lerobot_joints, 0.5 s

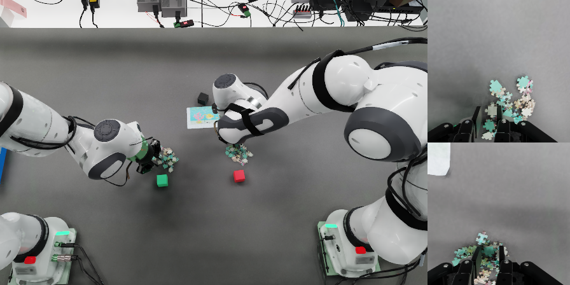R joints 40 29 7 -120 -6 134 40, 347 -152 26, -16 -19 -97, 22 -96 15, 27. L joints -36 15 -15 -156 -3 182 -110, 272 168 32, 9 -20 -98, 88 -45 17, 25. Camera -80 -29 1024, 40 -3 -92, -3 -100 2
{"right_j1.pos": 39.7, "right_j2.pos": 28.9, "right_j3.pos": 6.7, "right_j4.pos": -120.0, "right_j5.pos": -5.6, "right_j6.pos": 133.5, "right_j7.pos": 40.2, "right_grip.pos": 30, "left_j1.pos": -36.3, "left_j2.pos": 14.6, "left_j3.pos": -14.5, "left_j4.pos": -155.8, "left_j5.pos": -2.9, "left_j6.pos": 182.0, "left_j7.pos": -110.1, "left_grip.pos": 28}

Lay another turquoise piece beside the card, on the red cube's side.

{"right_j1.pos": 39.8, "right_j2.pos": 29.3, "right_j3.pos": 6.4, "right_j4.pos": -120.2, "right_j5.pos": -5.9, "right_j6.pos": 135.2, "right_j7.pos": 40.1, "right_grip.pos": 31, "left_j1.pos": -36.1, "left_j2.pos": 16.8, "left_j3.pos": -14.5, "left_j4.pos": -154.9, "left_j5.pos": -2.8, "left_j6.pos": 183.5, "left_j7.pos": -109.9, "left_grip.pos": 27}
